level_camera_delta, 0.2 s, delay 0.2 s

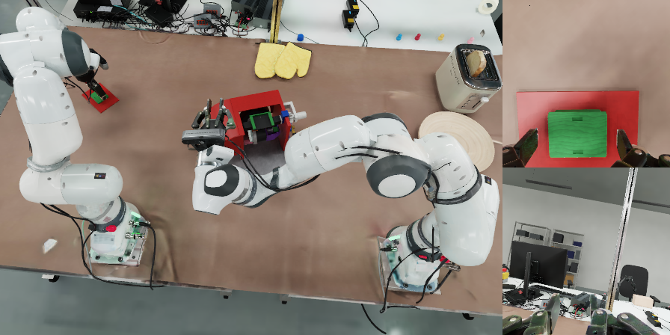R -102 776 611, 4 -13 99, 97 -22 -7, 33. L -672 1086 900, 2 100 0, 73 -2 -68, 85. Camera 1110, 1 90 44, 100 -1 0

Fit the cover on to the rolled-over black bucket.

R500500500500500500501 L500514502501499500501
